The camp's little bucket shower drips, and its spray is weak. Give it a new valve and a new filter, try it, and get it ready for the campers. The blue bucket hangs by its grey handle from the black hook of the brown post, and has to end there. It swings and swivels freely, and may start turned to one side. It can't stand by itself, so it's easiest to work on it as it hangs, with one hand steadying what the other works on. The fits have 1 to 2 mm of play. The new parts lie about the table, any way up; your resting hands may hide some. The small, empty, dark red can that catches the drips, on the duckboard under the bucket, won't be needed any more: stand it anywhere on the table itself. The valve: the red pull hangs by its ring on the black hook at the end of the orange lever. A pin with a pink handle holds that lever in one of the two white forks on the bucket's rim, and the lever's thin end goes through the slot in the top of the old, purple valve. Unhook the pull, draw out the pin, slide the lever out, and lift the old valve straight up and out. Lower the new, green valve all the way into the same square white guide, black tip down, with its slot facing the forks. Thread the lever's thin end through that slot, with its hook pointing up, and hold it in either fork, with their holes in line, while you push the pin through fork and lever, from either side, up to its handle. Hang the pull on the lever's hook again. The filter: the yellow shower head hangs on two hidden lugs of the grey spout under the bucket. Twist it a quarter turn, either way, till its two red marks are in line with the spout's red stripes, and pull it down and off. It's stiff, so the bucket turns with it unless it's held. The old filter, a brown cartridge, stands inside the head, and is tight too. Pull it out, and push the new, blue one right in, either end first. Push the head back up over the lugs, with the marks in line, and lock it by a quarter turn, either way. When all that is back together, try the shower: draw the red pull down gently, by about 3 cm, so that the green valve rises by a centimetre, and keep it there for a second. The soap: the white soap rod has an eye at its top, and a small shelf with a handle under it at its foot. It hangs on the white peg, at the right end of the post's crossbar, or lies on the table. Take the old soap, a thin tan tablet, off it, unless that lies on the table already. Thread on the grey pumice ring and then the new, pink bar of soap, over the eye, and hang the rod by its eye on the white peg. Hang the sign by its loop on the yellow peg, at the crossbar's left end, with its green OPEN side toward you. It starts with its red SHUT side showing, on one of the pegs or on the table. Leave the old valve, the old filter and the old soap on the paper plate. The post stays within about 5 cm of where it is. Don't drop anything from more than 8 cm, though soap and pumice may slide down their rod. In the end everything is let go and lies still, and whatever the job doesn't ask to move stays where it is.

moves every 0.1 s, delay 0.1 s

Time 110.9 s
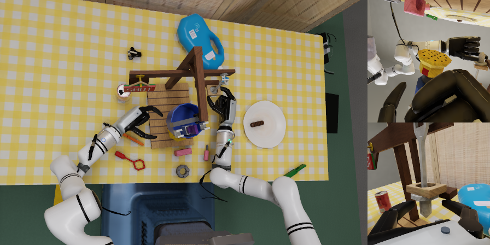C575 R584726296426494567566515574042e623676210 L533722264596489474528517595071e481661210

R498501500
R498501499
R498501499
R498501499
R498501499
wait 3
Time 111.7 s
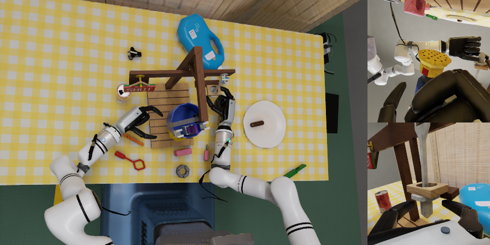C575 R583726296426494567566515574042e622676210 L533722264596489474528517595071e481661210

hold
R500500500500500501460 L500500500500499500496
R500500500500500501460
R501500500500500500488
R501500500500500500488 L501498502
R501500500500500500488 L501499502
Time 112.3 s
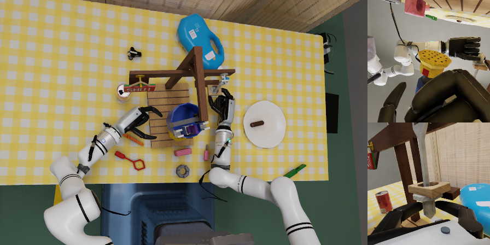C575 R583726295426494567565515574017e622676210 L533722264596489474527517595071e480661210

hold
R501498499 L496491489506502500500
R501495497 L492483476511504501500
R502494497 L490481477511503500500
R503495496 L489481477511503500500
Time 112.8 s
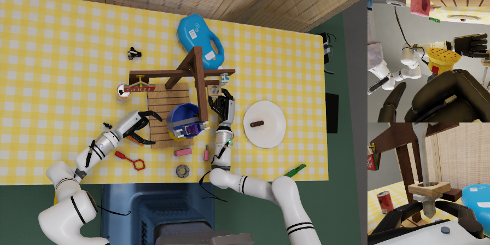C575 R583725295425494566565515575017e622676210 L532718258595494470530507595071e478659209

R503496494 L488481473513503501500
R503496494 L489483476511503501500
R503497492 L489482476510503500500
R503498490 L489480473513503501500
R502498490e500496503 L489482476511503501500
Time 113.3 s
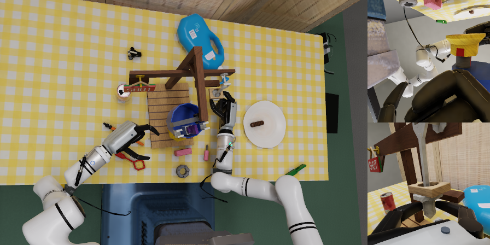C575 R583723291426494566565515574017e625674211 L527709245593505464536487592071e472654207

R502497488e502495504 L489482477511503501500
R502496485500499499490 L488481474513504501500
R503497486 L490482475511503500500
R507486490501494499490 L490482474513503501500
R508475492502489498490 L489480471516505501500
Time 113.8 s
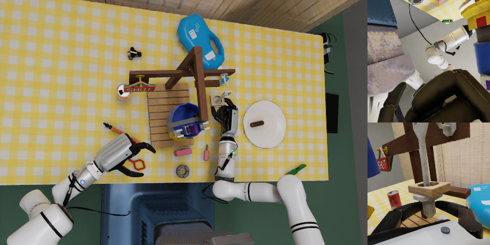C575 R584721284422494563562515577017e629670212 L522699231590518461543465583071e466651203

R512470494502488497490 L490480472517505501500
R510471493502488497490 L493483475518505501500e485493487
R510472493502488497490 L496486479518506501500e485495486
R509472492501488497490 L498488484518505501500
R509472492501488497490 L501490486518505501500
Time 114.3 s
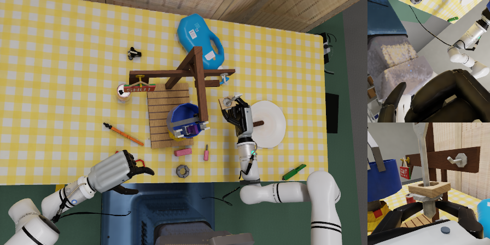C575 R588707281411496546546510588017e643657215 L519692220586533460551445566071e461648199

R509472493501488498490 L502492487518506500500
R510473493501488497490 L504494490518506500500e493501491
R510473493501488497490 L506496492517505500500e492501490
R507484495501492498490 L503498496511503501500
R505488496501494498490 L503499497509503501500
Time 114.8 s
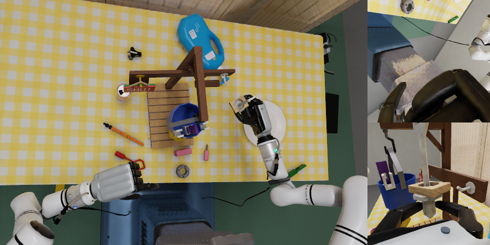C575 R592692278403499526526506596017e654637213 L521689214581546465558429540071e459649196

R504487495500493498490 L504499498511503500500
R506484496501493498490 L506499498510504500500e496503494
R504491497501495499490e510488491 L505499498507503500500e494502491
R503494497501496499490e508492492 L502500500507501500500
R503493497500496499490 L502501500507501500500
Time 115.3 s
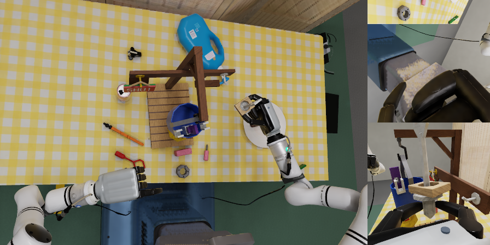C575 R593687276401500516516505599017e658629210 L523689214579552469560424526071e458650195

R503492498501496499490 L504501499506502500500
R503494498501497499490 L504500499505503500500
R504494498500497498490 L504500500505503500500e497503495
R504493498500497499490 L504500500506502500500e495503493
R502495499 L502501500504500500500
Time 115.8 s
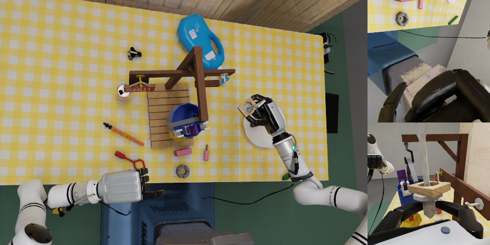C575 R594683274400501509509504600017e660625207 L525689213578556472561422515071e458651194

hold
hold
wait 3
R502493496501494499490 L505501501508503500500
R503487491501489498490 L510503501516505501500
R503487490502488496490 L514503501519506501500
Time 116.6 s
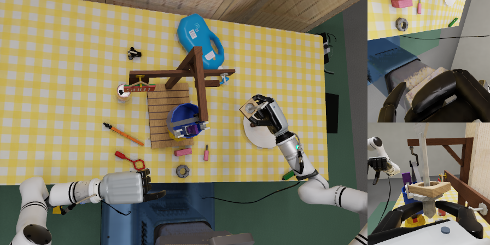C575 R595680272400501500501503600017e661621205 L527690214577560477562422503071e459652195

R501490489502487496490 L514504501518507500500
R500493489502487496490 L515504503518507500500
R500495488502487496490 L515505504518507501500e508507507
R497498487502487497490 L515505503518507501500e508506506
R495499487503487497490 L515506505519505500500
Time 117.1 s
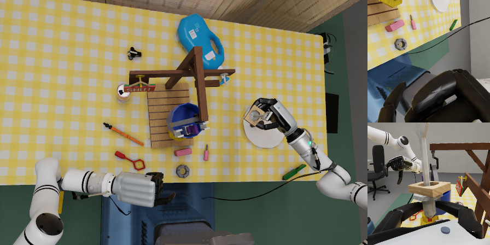C575 R595676266403506478478502598017e662617203 L534692215574567490562427471071e464655200

R493503485502487498490 L516506504518506500500
R492506484502487498490 L515506504518507501500
R490510484501486498490 L515505504518507501500
R489512484501486498490 L515505503518506501500
R487517482502487498490 L515506503518506501500
